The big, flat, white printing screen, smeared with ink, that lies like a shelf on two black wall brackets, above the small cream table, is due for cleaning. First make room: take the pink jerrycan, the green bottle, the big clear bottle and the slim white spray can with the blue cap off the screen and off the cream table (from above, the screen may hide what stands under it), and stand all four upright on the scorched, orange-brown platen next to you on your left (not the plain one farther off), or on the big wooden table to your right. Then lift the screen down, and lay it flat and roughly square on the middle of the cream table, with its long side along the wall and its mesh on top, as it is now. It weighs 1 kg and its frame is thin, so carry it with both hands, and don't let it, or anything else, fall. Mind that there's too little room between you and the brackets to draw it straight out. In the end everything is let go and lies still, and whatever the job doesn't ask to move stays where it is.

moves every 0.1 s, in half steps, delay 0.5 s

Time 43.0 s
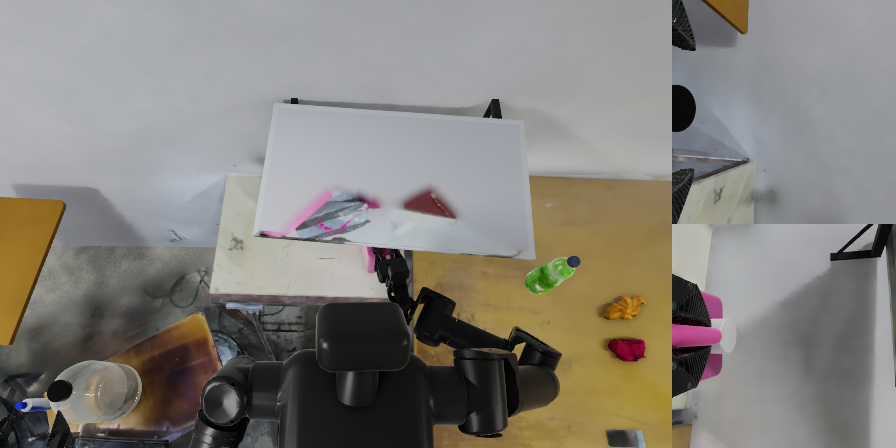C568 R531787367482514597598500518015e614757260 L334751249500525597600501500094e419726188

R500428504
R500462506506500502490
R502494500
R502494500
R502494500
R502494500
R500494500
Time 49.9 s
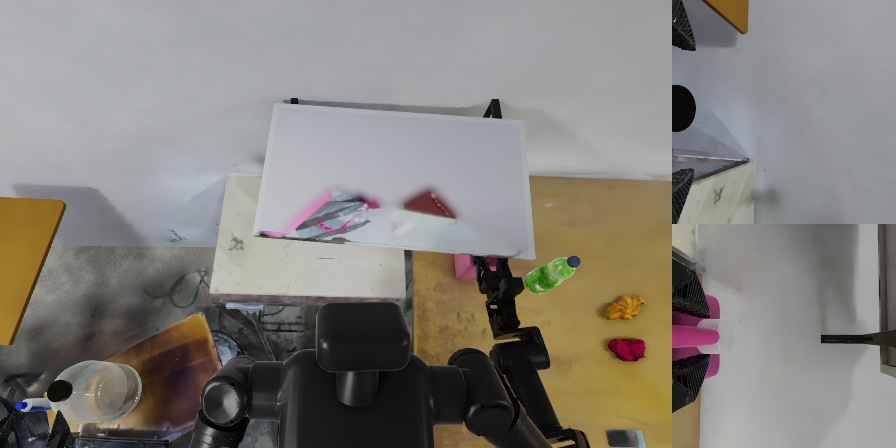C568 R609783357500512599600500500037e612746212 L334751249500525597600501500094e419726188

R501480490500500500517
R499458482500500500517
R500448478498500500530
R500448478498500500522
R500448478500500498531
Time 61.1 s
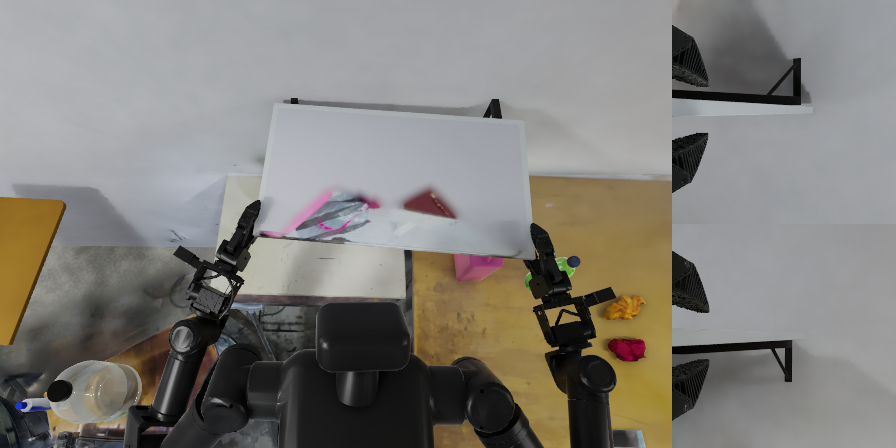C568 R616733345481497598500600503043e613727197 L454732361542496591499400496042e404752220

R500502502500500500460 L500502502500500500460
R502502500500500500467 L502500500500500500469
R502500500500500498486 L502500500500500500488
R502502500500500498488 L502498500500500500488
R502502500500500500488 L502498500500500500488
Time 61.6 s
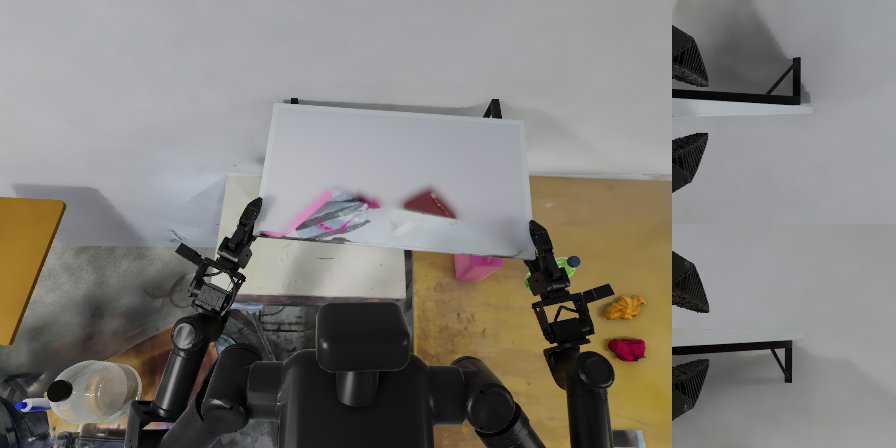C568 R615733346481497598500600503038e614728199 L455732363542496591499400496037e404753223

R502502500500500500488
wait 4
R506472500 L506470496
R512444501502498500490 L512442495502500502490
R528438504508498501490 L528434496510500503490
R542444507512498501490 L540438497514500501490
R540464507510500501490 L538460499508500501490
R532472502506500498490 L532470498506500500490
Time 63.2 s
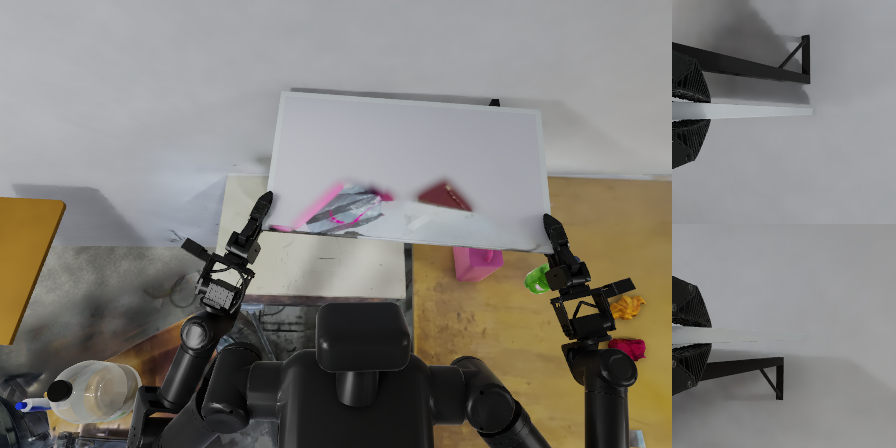C568 R623724347479494598499600506013e617726202 L462721362541495591501400494013e404756229

R520476501 L518482497
R520478499 L520484497e521520512
R528480496 L526486496e531524514
R530476496502500500490 L530486496502500498490
R530476496 L530486496
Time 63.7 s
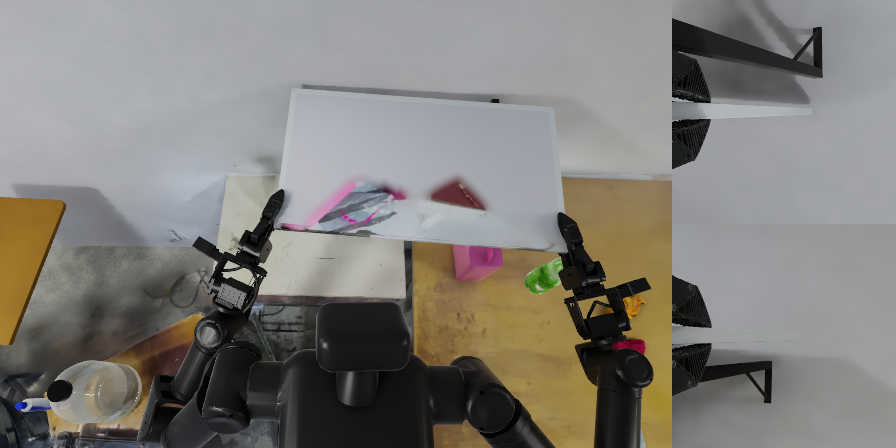C568 R630722347480493598500600507013e619725203 L470719362541494591501400493013e408761234

R528476496e505502508 L528486496
R528478496502500500490e505504508 L528486496502500498490
R520476497 L520486497
R518476497502500498490 L516492495502500496490
R518478495500500496490 L519502493
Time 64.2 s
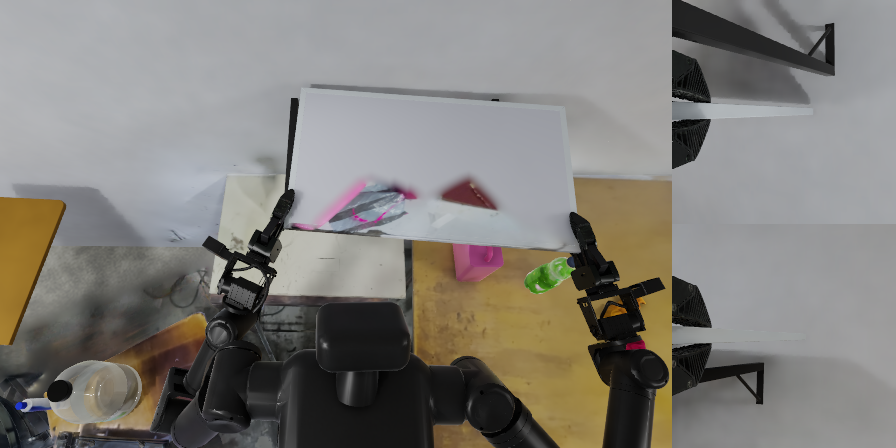C568 R636721346480494598500600506013e621723205 L476718362542494591501400494013e412765237

R518480495 L519506491500500496490e537516485
R514482497500500496490 L515512491500500494490e536512475
R512484499 L511518491500498494490
R512484499500500496490 L511518491500498494490
R506486498500498494490 L507518490
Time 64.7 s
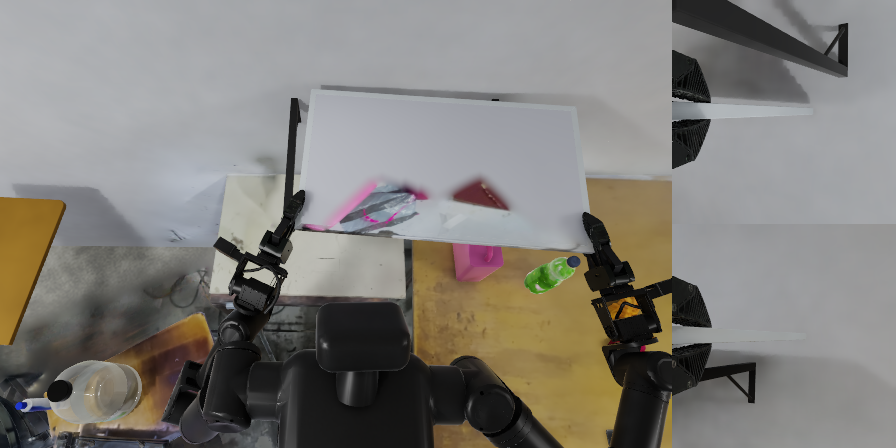C568 R642719345480496598501600505013e623723207 L482718361542495591499400495013e417768239

R502486498502498494490 L503518490500500494490
R500486498502498496490e502506504 L501520490500498494490
R502484498500498496490 L503522488500498494490
R502482498502498494490 L503520488500498494490
R500484500 L501516492
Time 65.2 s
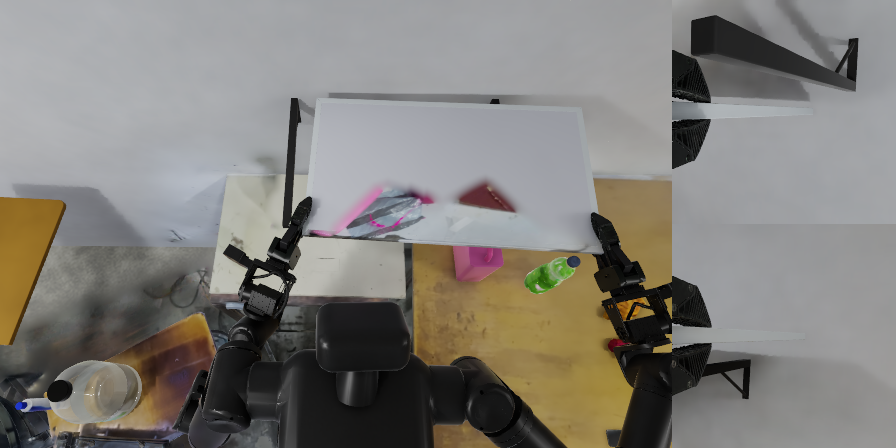C568 R646718345479498598505600503013e624721208 L485724359541495591495400497013e423770233

R498484500502500496490 L499516492502498496490
R496482502502498496490 L497518492502498494490
R494484500502498496490 L497522490500498494490
R494488500502498496490 L497522490
R494486500502500494490 L497522490500498494490
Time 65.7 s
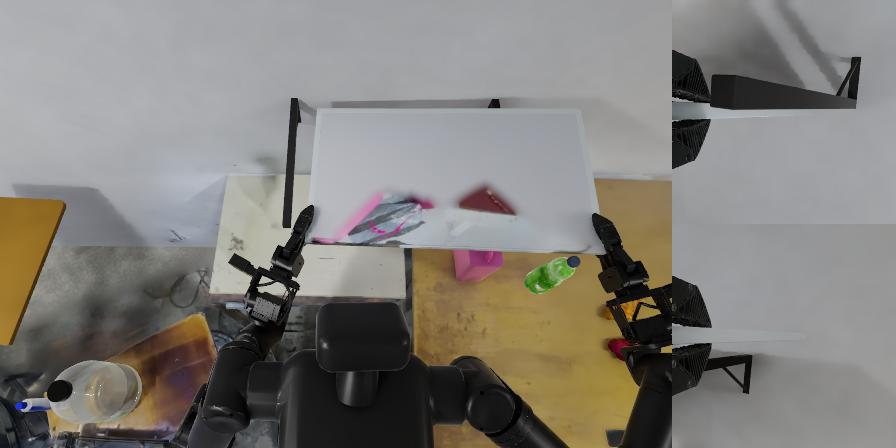C568 R646718344478501597509600501013e625721209 L486731357540495592491400499013e425768226

R494484500502500494490 L497522490502498494490
R494486500502498496490 L499522490500498494490
R496488498500498496490 L499518492
R492486499 L494518494502500496490
R486486499502498496490 L490518493502498494490
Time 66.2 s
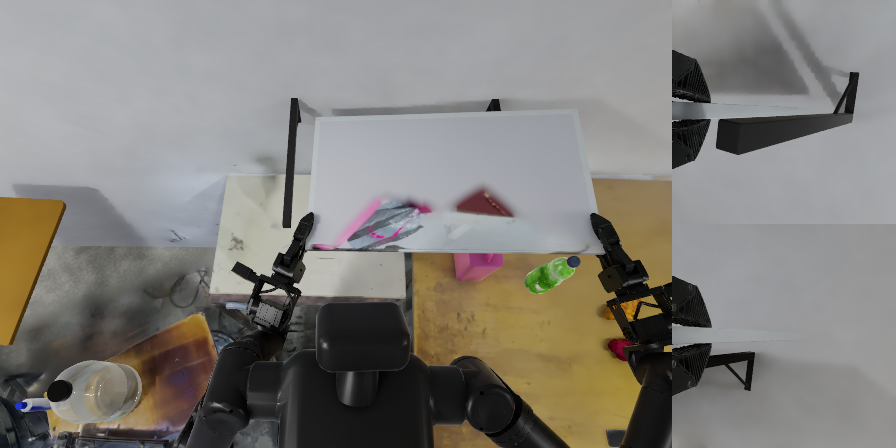C568 R645718344477503597512599500013e625721209 L486736355539495592488401499013e425766220

R486488499502500496490 L489518491
R486490499502500496490 L489518491502498496490
R484490499502498494490 L489520491502498496490
R484488497 L489520491500500496490
R484486497502500496490 L488518493502500496490
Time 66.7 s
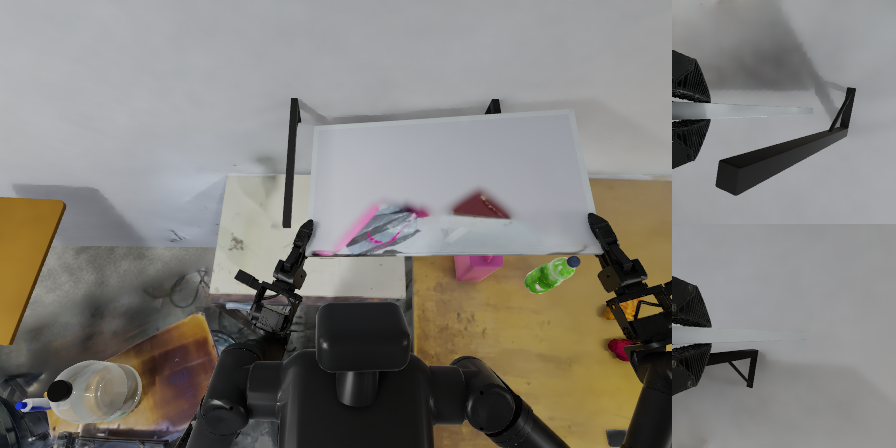C568 R643717344475505597517599500013e625720209 L485744353537494593483401500013e425763215

R488486497 L490512493502498496490
R484488497502500496490 L488512495
R478490498 L482514495502500496490
R474490498502498496490 L478516496
R476490496 L478514494502500498490
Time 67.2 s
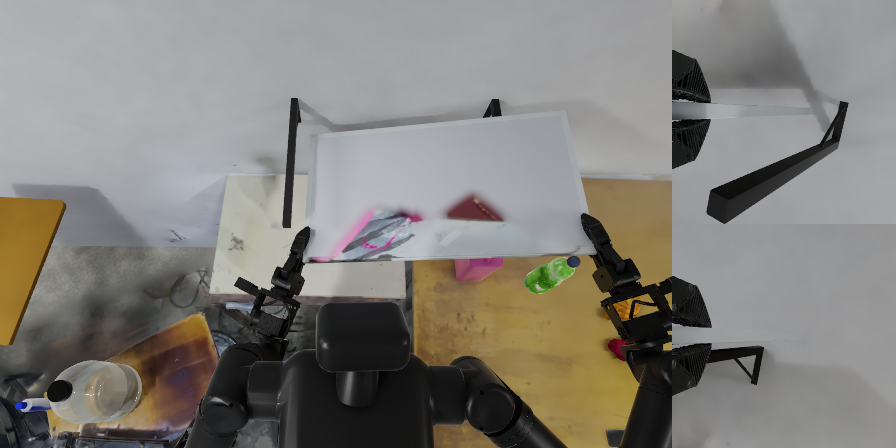C568 R640718344475507597521598499013e624721207 L482751351536493593479402501013e424760211

R476490496502500498490 L480514495502500496490
R476490496 L480516495
R476492496502500496490 L480516495500500496490
R480492497 L482510495
R478490496 L480508497
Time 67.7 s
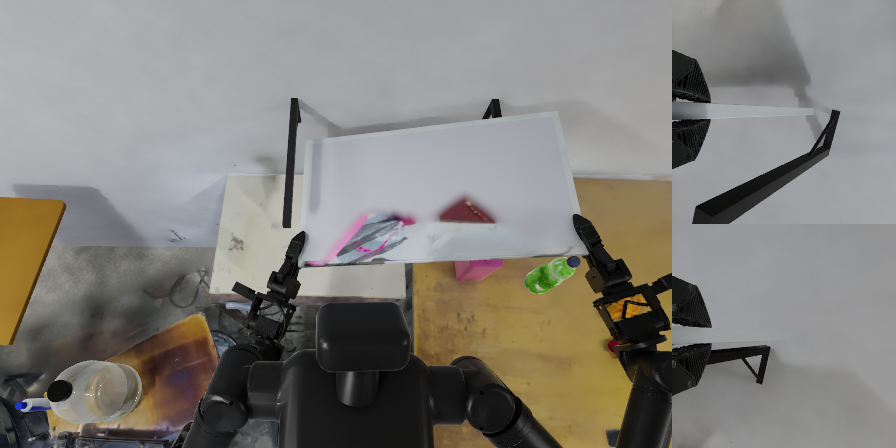C568 R635718344475508596525597498013e623722206 L479756350536492593476403501013e421757210

R474490496502502498490 L476508498
R472490496 L474510498502500498490
R470490496 L474508498
R470492496 L472508498
R470492496502500498490 L472508498502500498490
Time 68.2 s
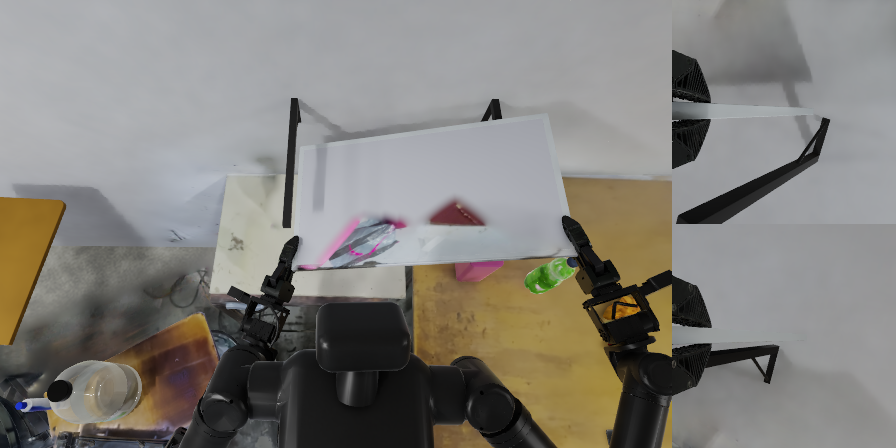C568 R629719343475509596527596498013e620723203 L474761349535492593473404502013e418755208

R470492496 L472510500
R478492496 L480506501
R478492496 L478504500
R472492496502502500490 L472504500502500498490
R468494496 L468504502
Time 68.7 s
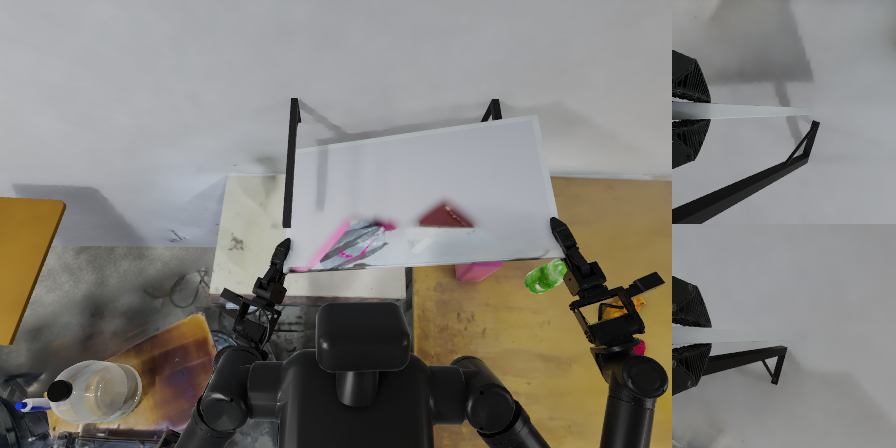C568 R622719342476510596529596497013e617724200 L468764348536492593471404503013e415752208

R470494496 L470502502
R470494498502500498490 L470502500
R468494498 L468504500502500498490
R468496496 L468504502
R476494496 L476500502
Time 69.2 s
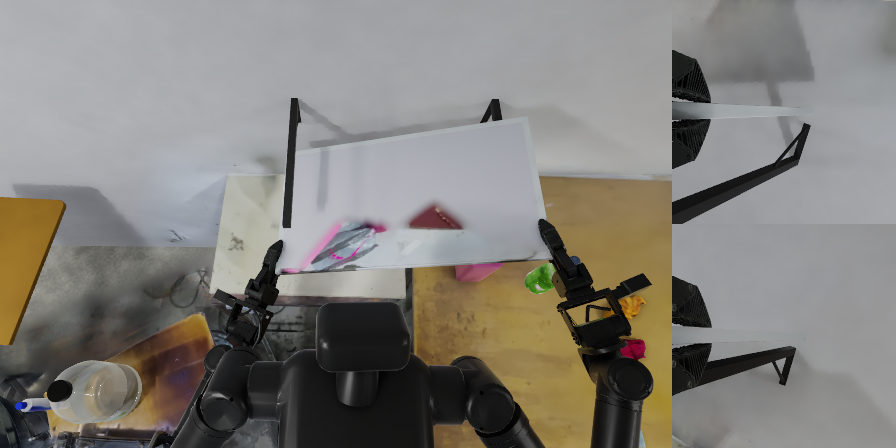C568 R616720342476511597530595496013e614726198 L462768348536492593470405503013e412750209

R476496498 L476502502
R472500498 L472504502
R470502498 L468506502
R470502500502502500490 L468504502502500500490
R470502500 L468504504
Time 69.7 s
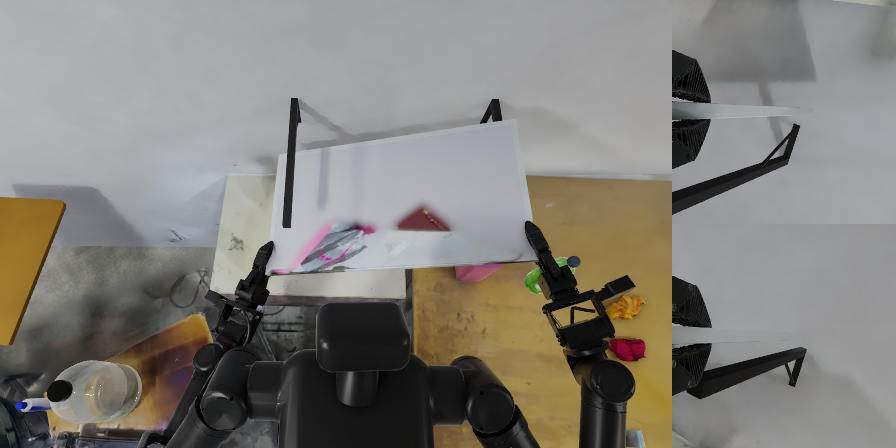C568 R609721341477512597531595496013e611727196 L456770348536492593469405504013e408748210

R472502500 L470504504
R472504500 L470504502502500500490
R474502498 L472502502
R476504500502500502490 L472502502
R476508502 L472506504500500502490
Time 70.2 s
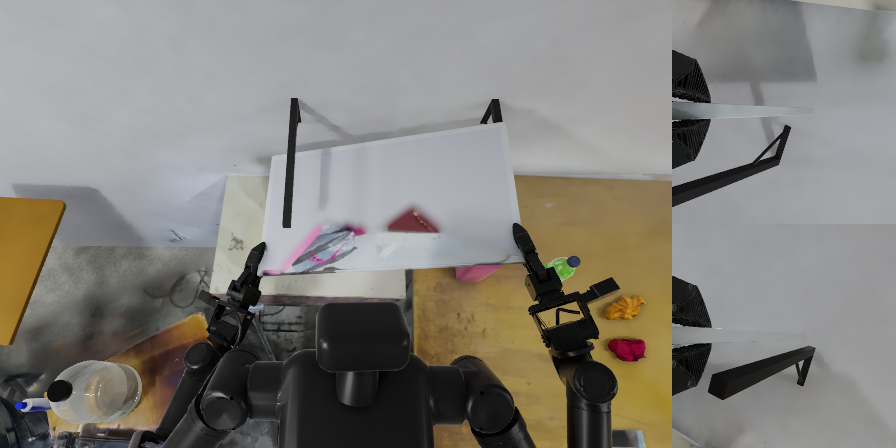C568 R603724341478512597531595496013e608729194 L449773349537492593469405504013e406747211

R476508502502500504490 L472504504
R476508502e484522501 L472504504
R476508502e482524503 L472508502
R476506502502500502490 L472506504
R476504502 L471504506502500502490
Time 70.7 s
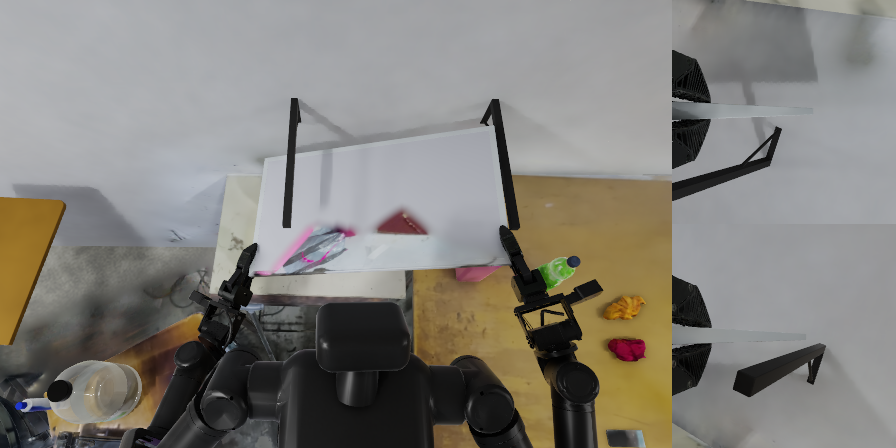C568 R596728341478512597531595495013e606731193 L443776349537493593470405505013e403745213

R484500501 L480496505
R486502503502500504490 L480498505
R482506505 L478502504
R480510505e482524503 L475502506502500502490
R482512505502500504490e480524503 L475502506
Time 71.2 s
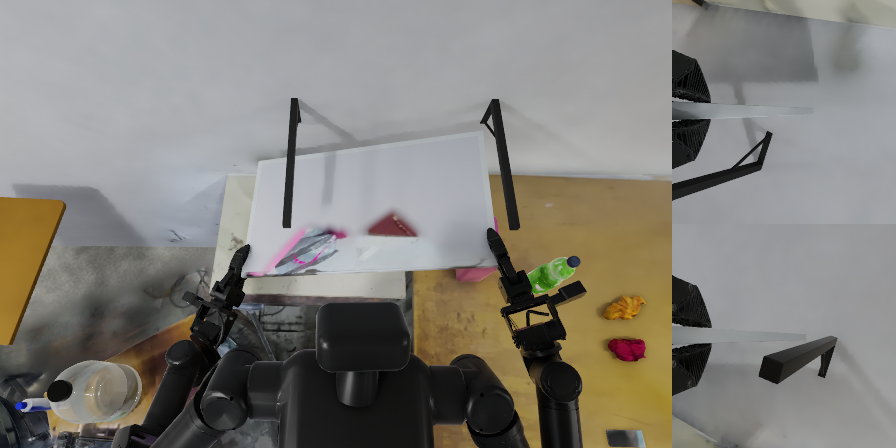C568 R591733341478513597530595494013e603735194 L437780349538494592471405506013e401744215

R482510505 L475502506502500502490
R482512505 L475502506
R482512505502502504490 L475502506
R484508505 L479500506502498502490
R488508505 L481498507
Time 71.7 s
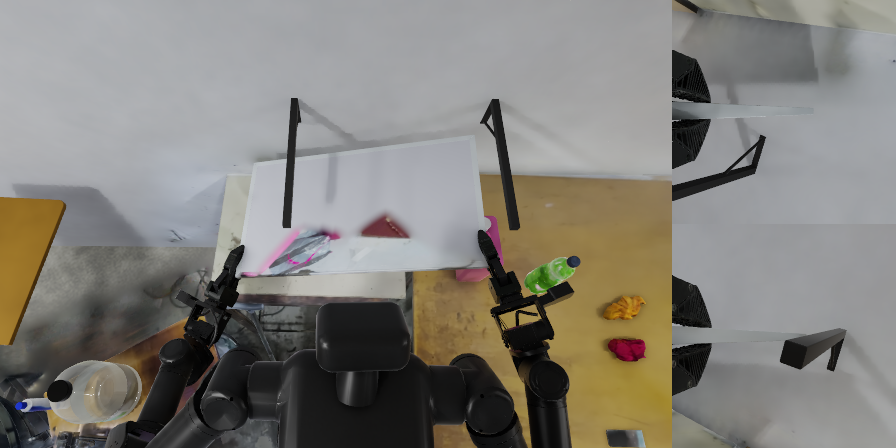C568 R587738342478514596529596493013e600738194 L433782350538496592472404507013e399744217

R486512505502500504490 L479500506
R484512505 L477502506502500502490
R485512507 L477500506
R485514507504500504490 L479500506502500502490
R487512507 L481500507
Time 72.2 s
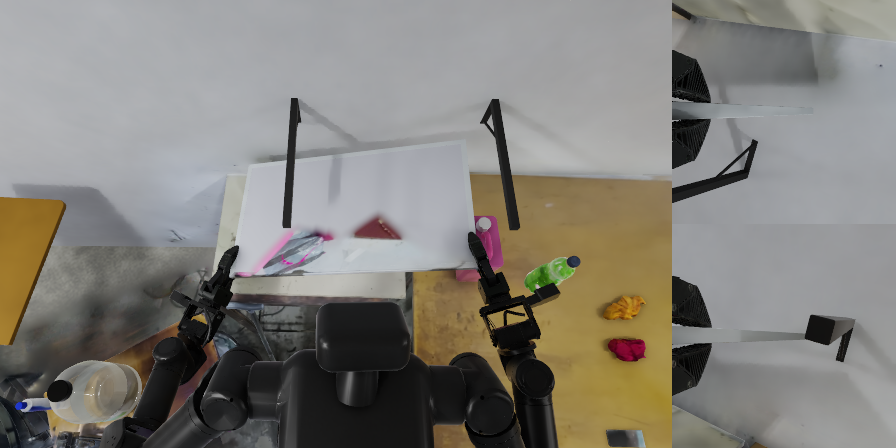C568 R583744343478515597527596491013e598741195 L428786351538498592474404508013e397743219

R487512507502500504490e504502504 L481500507502500502490
R492504505e508498505 L486498505
R492506505502500504490 L486500505
R490512505 L483502507502500502490
R489514507 L483500507
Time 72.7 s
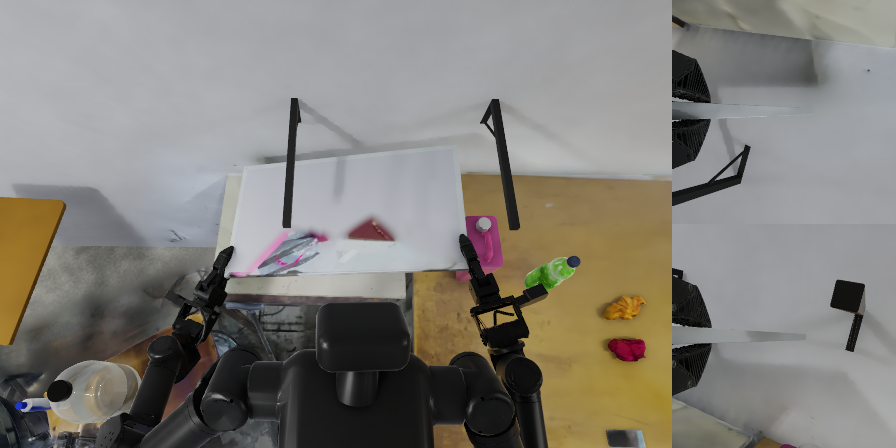C568 R579751344478515596525596491013e596744195 L423789351538500592476403509013e396743221

R489512507504500504490 L483500507502498502490
R489512507 L483502507502498502490
R489514507502500504490e507504509 L483502507
R487512509e509504509 L481502507502500502490
R489510507502500504490 L483500507
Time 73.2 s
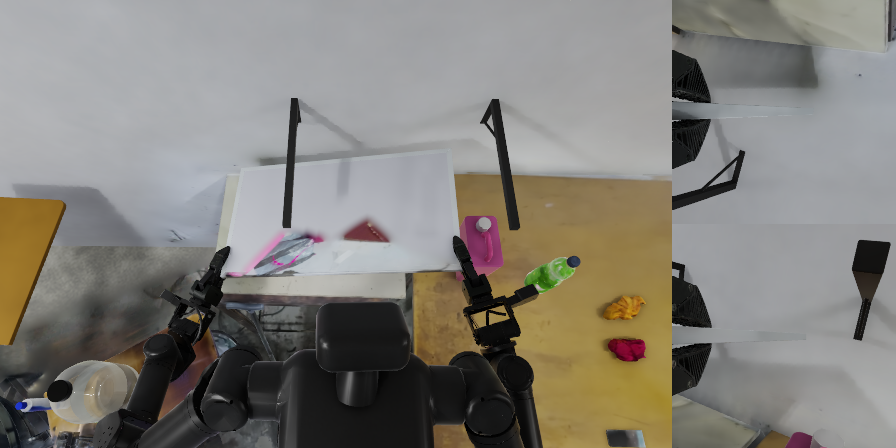C568 R577757345477516596523597489013e596745196 L420791352538501592478403510013e395743223

R491510507 L485498507502500502490
R491512509504500504490 L485498507502500502490
R491512509 L485500507502500502490
R491512509502500504490 L485502507502500502490
R491510509 L485502507
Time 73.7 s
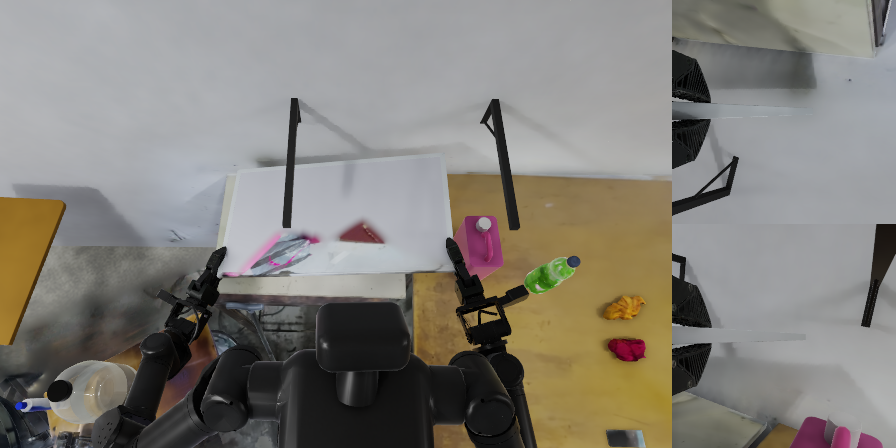C568 R574763346477516596520597488013e595747198 L416794353538503592480403512013e394743225

R491512509504500504490 L485500507504500502490
R491512509504500504490e505506508 L485498509504500504490
R493506508e509502509 L487498507
R493506508502500504490 L487498507
R491510507 L485500507502500502490
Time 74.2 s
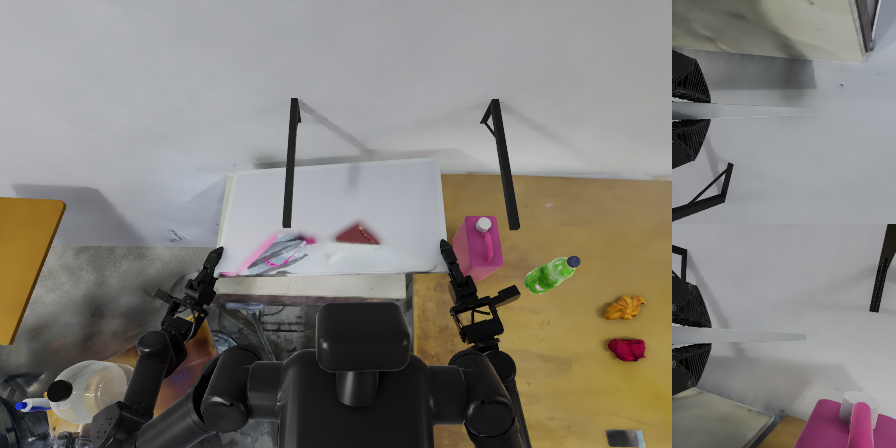C568 R572770348476517596518598487013e594749200 L413797354538506592483402513013e393743228

R491512509 L485500509
R491512509502502504490 L485500509502498502490
R491512509 L485500509
R489514509 L485500509502500502490
R489514509504500504490e505508512 L483500509
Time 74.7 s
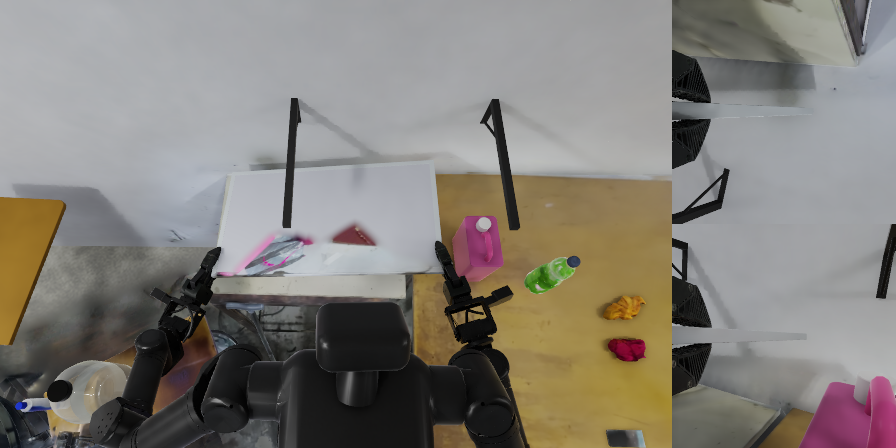C568 R570776349475517595515598486013e595751202 L410800355538507592486402513013e392744230

R493506508e509504511 L487496509502500502490
R493506508502500504490 L489498507
R491510509 L487500507
R489512511 L485502509504500502490
R491512511504500504490 L485500511504500502490
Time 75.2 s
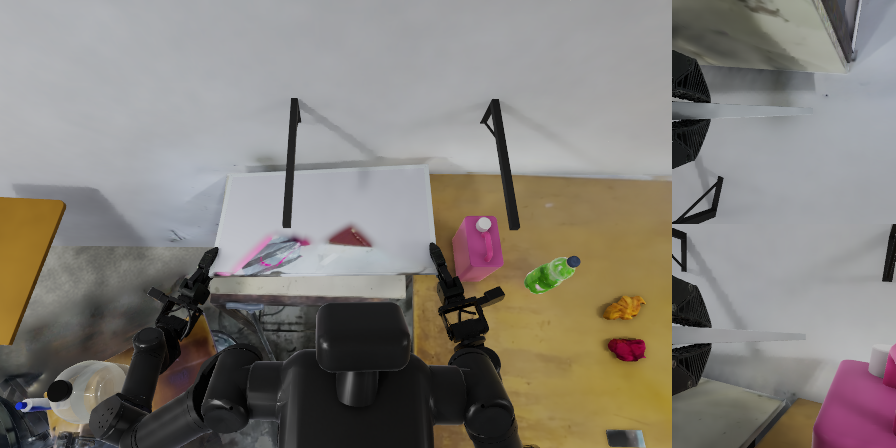C568 R567783350476518595514598485013e593754203 L408803355537509592488402515013e392744232

R491512509 L485498511502500502490
R491512509502500504490 L485500509
R491512511 L485500509502498502490
R493504510504502504490 L487496507
R491504509e505506510 L487498509
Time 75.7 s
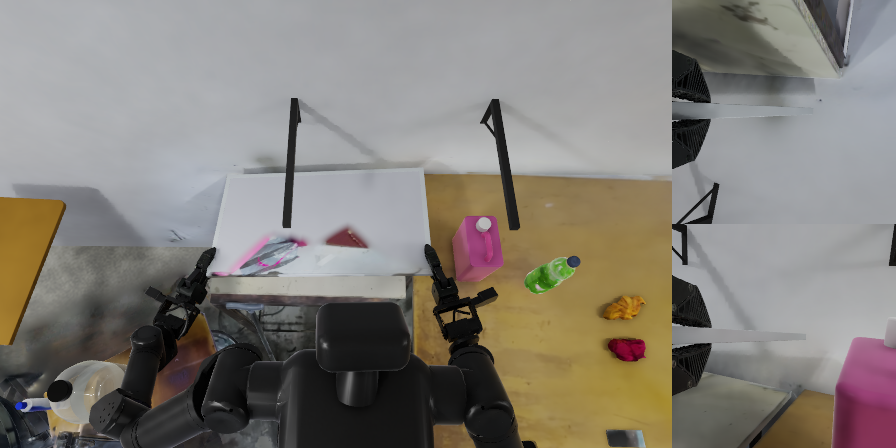C568 R565790351475518595511598484013e593756206 L405806356537511592490402515013e392745235

R491510509502500504490e509506515 L487502509502500502490
R489512509 L485502509
R489512509504500504490 L485500509
R489512511 L485500511504500502490
R491512511 L485500511
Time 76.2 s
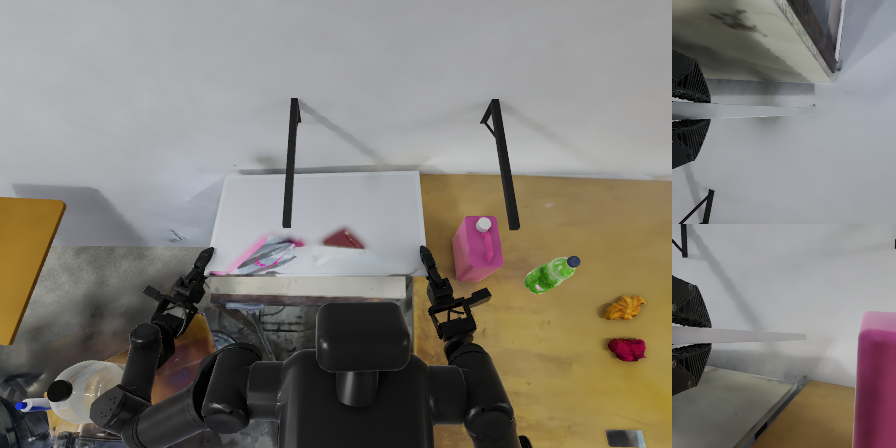C568 R563796352475518595509598484013e591758208 L402809357537512592492402516013e392746237

R491512511502500504490 L485500509502500502490
R493508512e505506514 L487498509
R493506512e507506515 L487500509
R491510511504502504490 L487500509504500502490
R491514511 L487502509
